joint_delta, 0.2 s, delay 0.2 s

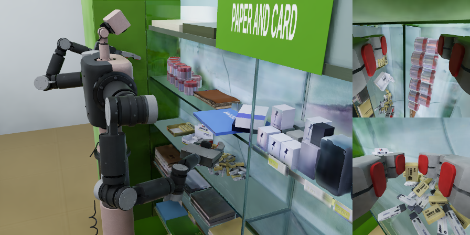R joints 86 -78 65 87 -78 18 -91, 466 -130 109, 73 66 -17, 65 -75 -11, 25. L joints -5 -74 106 119 -157 -86 93, 260 506 372, 92 4 -38, 38 0 92, 106. Camera -225 -1331 744, 35 87 -34, 93 -38 0

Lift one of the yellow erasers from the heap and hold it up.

R572559359514568418673499
